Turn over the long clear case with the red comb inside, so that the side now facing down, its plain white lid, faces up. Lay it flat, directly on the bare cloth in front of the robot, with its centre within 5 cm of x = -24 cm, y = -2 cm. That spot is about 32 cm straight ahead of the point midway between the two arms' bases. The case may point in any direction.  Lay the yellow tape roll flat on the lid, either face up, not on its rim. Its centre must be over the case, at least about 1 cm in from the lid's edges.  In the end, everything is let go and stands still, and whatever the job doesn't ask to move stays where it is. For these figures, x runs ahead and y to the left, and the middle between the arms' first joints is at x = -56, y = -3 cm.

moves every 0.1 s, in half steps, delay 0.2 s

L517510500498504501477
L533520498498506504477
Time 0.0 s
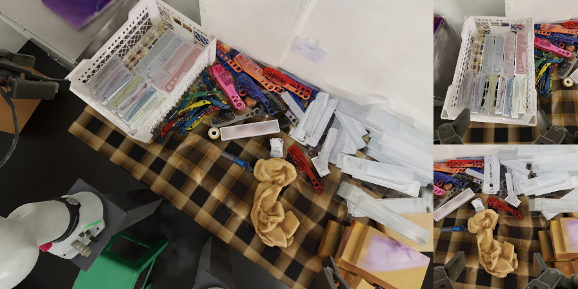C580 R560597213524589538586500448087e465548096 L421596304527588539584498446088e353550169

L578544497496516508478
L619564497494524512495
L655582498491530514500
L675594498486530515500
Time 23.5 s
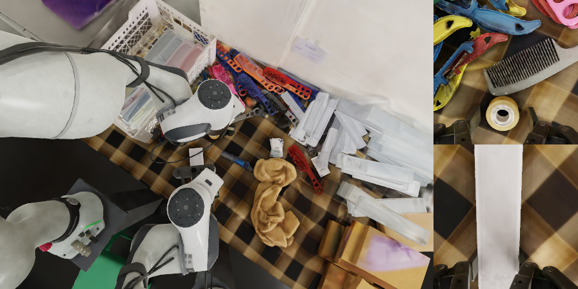C580 R486689239500600500599500511049e494527177 L499689295500600500599500485065e422541261

hold
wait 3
R500500503500500500528 L499500498500500500460
R498500501500500500528 L499500498500500500460
R498500501500500500528 L499500498500500500460
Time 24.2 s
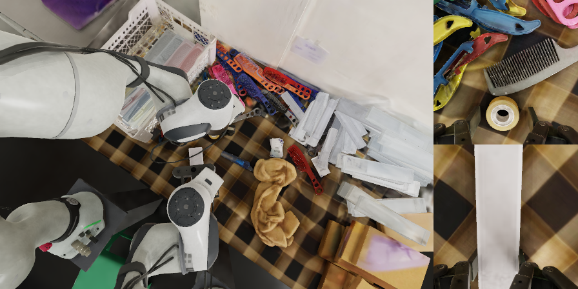C580 R486689239500600500599500512049e494527177 L499689295500600500599500485064e422541261

R499500498500500500524 L499500498500500500460
R499500498500500500511 L497500500500500500460
L497500500500500500460
L497500500500500500460
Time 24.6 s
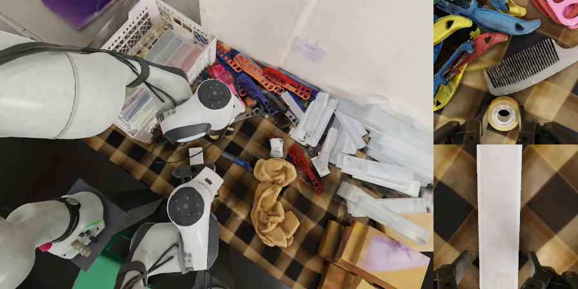C580 R486689239500600500599500511077e494527177 L499689295500600500599500485042e422541261

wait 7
R502488499
R502476499
R515450497 L497488500
R525424494 L499478498
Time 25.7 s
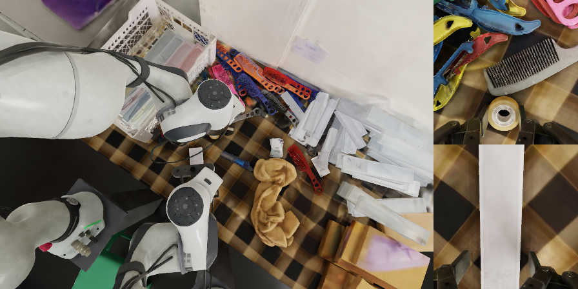C580 R486689239500600500599500512077e494527176 L499689295500600500599500485042e422541261

R564410482500504500500 L498458497
R600402474500506500500 L496438495
R634408459500510500500 L488428474498496501490
R657418446500510500500 L479424451497492502490
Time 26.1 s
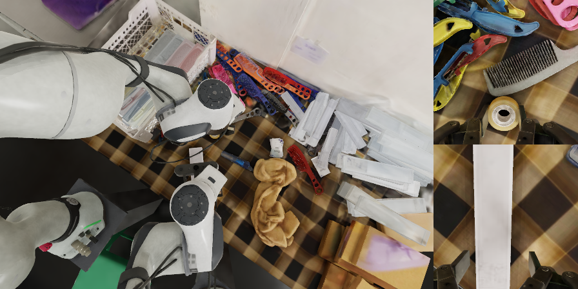C580 R490684240500600500599500512077e497525171 L500688295501600500599500485042e422541260

R665424440501510502500 L467430418495486504490
R665430440501508502500 L456436396495482504490
R657432444502508499500 L449446381495480504490
R650436447502506499500 L446452376497478502490
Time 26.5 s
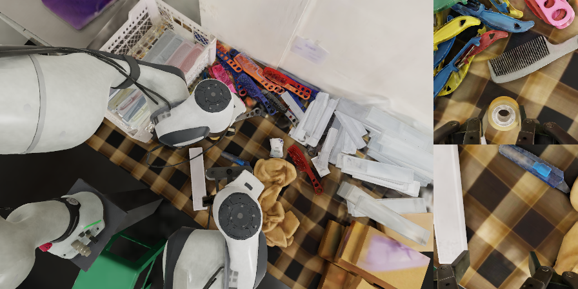C580 R512674236500600499600500506077e506522157 L499680291501600502599499488042e418536254

R616446454 L445464369497478502490
R588454465500502497500 L446474363497476500490
R552466476 L449490364499476498490
R528474484 L451500367499476498490
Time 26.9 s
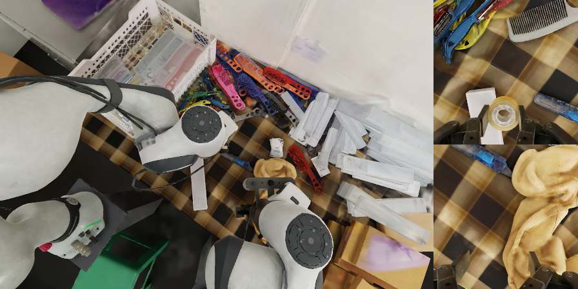C580 R533667230499600500600501501077e510521146 L492676274499600501600501498042e413529244

R516480488 L461516397499480498490
R514482489 L473528426498486497490
R514482489 L488530460498490497490
R514482489 L496532481499494498490
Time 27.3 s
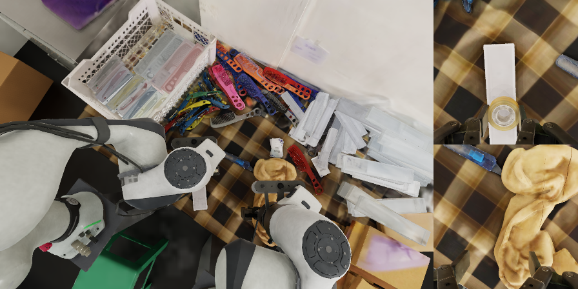C580 R537666229498600501600502501077e511521144 L485678256499600501600501508042e410526236

R514482489 L504526492
R514482489 L509524496
R513484490 L511518494
R510486493 L514512495
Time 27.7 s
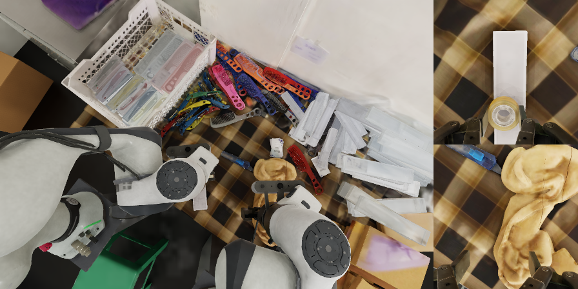C580 R537665229499600500600501502077e511521143 L483682253500600501599500511042e411526236

R504492495 L514508495
R499496496 L515504497
R498500497 L515502497
R498502497 L515502497
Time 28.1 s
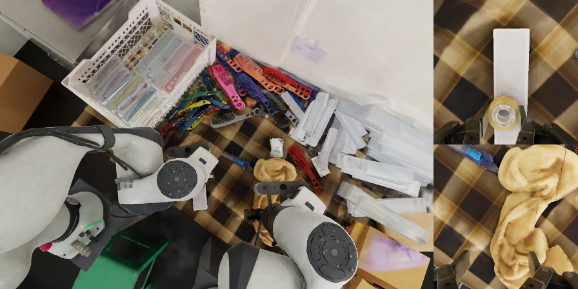C580 R539663228500600500600500503077e511522141 L482683253500600501599500512042e412527237

R498502497 L515502497
R498502497 L515502497
R498502497 L515502497
R498502497 L513502498
R498502497 L512504499
R498502497 L506504501
R498502497 L503502500
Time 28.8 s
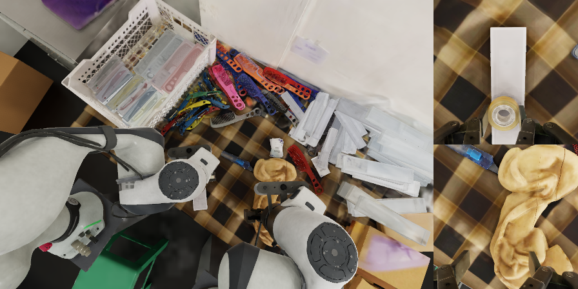C580 R539663228500600500600500502077e511522141 L484683252500600501599500511042e412527237

R498500497
R496500498
hold
hold
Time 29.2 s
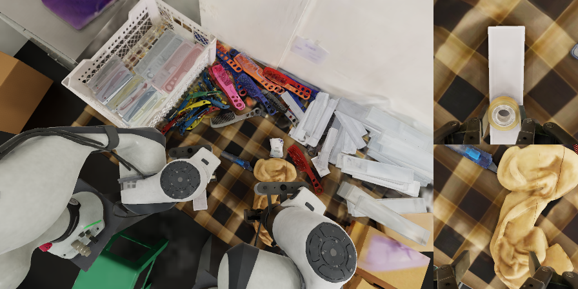C580 R539664228500600500600500502077e511522141 L484684252500600500599500512042e413528238

hold
hold
hold
hold
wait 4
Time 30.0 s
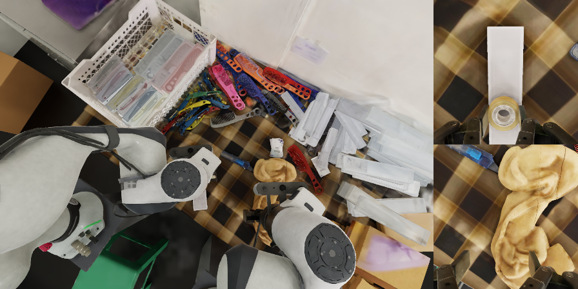C580 R538663228500600500600500502077e511522140 L484683252500600500599500512042e413528238

hold
L498502501
L498504501
L500506500
L500508500
L501508502500500500538
L501506502500500500538
L501504502499500498538
L501502502499500498530
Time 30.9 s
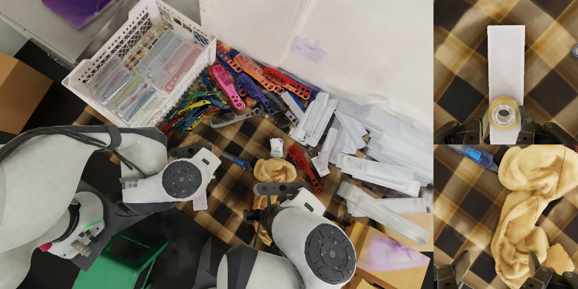C580 R538663228500600500600500501077e511522140 L484684252499600500599501511046e414528239

L501500502499500498517
hold
hold
hold
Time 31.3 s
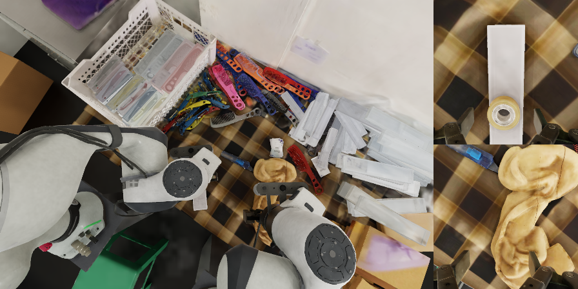C580 R538663228500600500600500501077e511522140 L484685252499600500599501511080e414528239

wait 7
L500488500
L502478499
L497450500
L492422503
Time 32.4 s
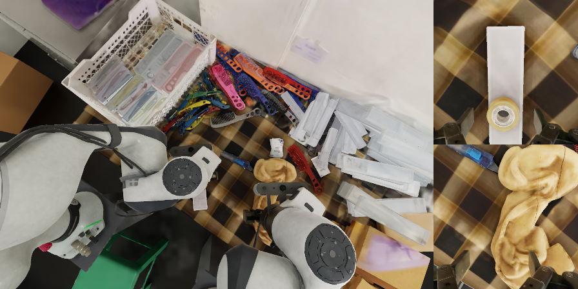C580 R538663228500600500600500501077e511522140 L484685252499600499599501511080e413528239

L472402513
L455392523507500502500
L446406525510500503500
L442426523510500503500
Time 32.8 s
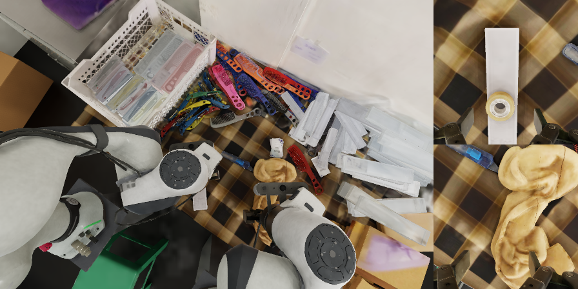C580 R538663228500600500600500501077e511522140 L486678253501600496599499512080e409526235

L450454512508500504500
L460476502505500504500
L472488499
L478492497
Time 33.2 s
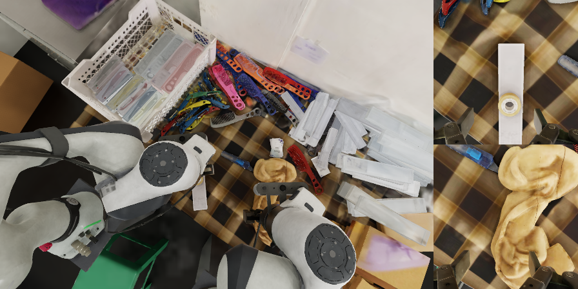C580 R538663228500600500600500501077e511522140 L481668257501600499599499512080e400523225

L480492497
L483490497
L483490497
L483490497
L483490497
L483490497
L483490497
L487490500
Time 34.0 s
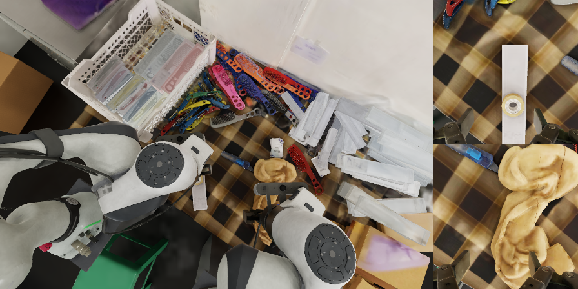C580 R538663228500600500600500501077e511522140 L480668256501600499599499512080e399522224

L492492499
L494494499
L498498497
L498498497
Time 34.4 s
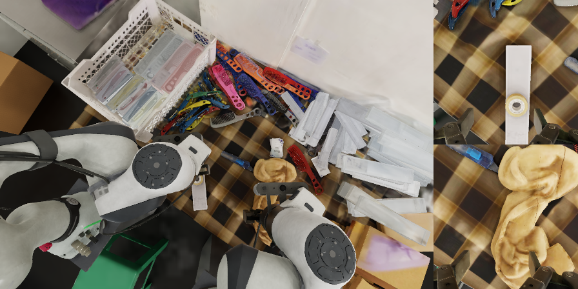C580 R538663228500600500600500501077e511522140 L478667257500600500599500512080e398522223

L498498497
L498498497
hold
hold
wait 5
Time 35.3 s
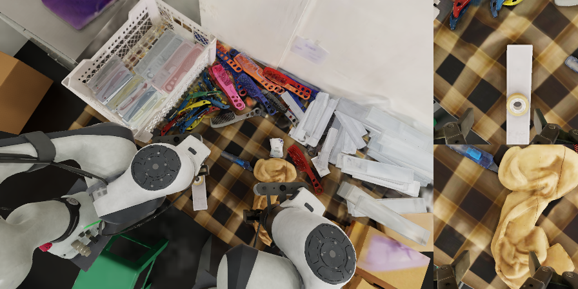C580 R538663228500600500600500501077e511522140 L478667256500600500599500512080e397522222

hold
hold
hold
hold
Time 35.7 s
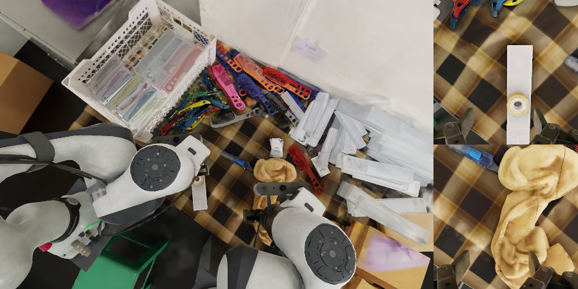C580 R538663228500600500600500501077e511522140 L478667256500600500599500511080e397522222

hold
hold
hold
hold
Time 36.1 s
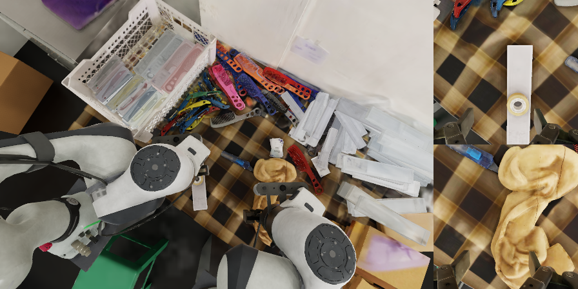C580 R538663228500600500600500501077e511522140 L478667256500600500599500511080e397522222

hold
hold
hold
hold
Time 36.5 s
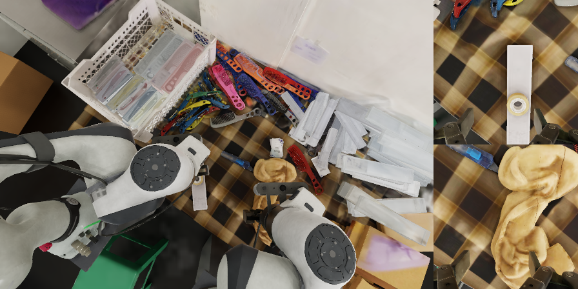C580 R538663228500600500600500501077e511522140 L478667256500600500599500511080e397522222

done
